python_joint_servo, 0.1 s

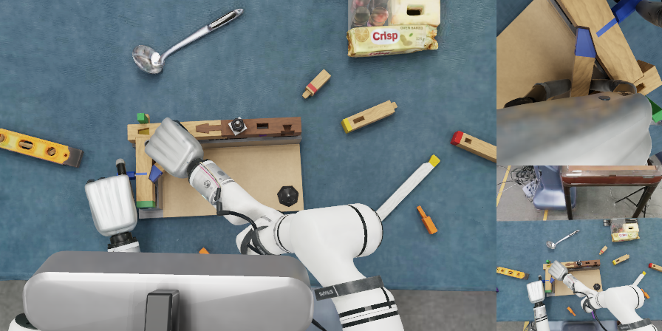R joints 97 -105 -5 -74 -27 50 -40, 411 112 85, 6 11 -99, 56 82 12, 23, tips 4 99 116, -9 121 146, -17 78 93, -35 75 87, -51 83 81. L joints -23 -129 -5 -69 64 107 61, 365 208 87, 63 -6 -78, 78 16 61, 15, tips -3 92 114, 19 110 147, 18 81 75, 34 84 74, 51 87 68. Camera 226 -42 1136, 15 0 -99, 0 -100 0
right.servo_j([1.699, -1.831, -0.079, -1.299, -0.473, 0.876, -0.705])
right.gripper.move(0.023)
right.move_thumb(0.004, 0.099, 0.116)
right.move_index(-0.009, 0.121, 0.146)
right.move_middle(-0.017, 0.078, 0.093)
right.move_ring(-0.035, 0.075, 0.087)
right.move_little(-0.051, 0.083, 0.081)
left.servo_j([-0.397, -2.245, -0.088, -1.209, 1.124, 1.870, 1.065])
left.gripper.move(0.015)
left.move_thumb(-0.003, 0.092, 0.114)
left.move_index(0.019, 0.110, 0.147)
left.move_middle(0.018, 0.081, 0.075)
left.move_ring(0.034, 0.084, 0.074)
left.move_little(0.051, 0.087, 0.068)

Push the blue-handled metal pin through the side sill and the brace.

right.servo_j([1.700, -1.833, -0.077, -1.296, -0.477, 0.876, -0.703])
right.gripper.move(0.000)
right.move_index(-0.009, 0.120, 0.146)
left.servo_j([-0.405, -2.251, -0.088, -1.208, 1.126, 1.864, 1.064])
left.gripper.move(0.000)
left.move_thumb(-0.003, 0.091, 0.115)
left.move_middle(0.018, 0.080, 0.075)
left.move_ring(0.034, 0.084, 0.073)
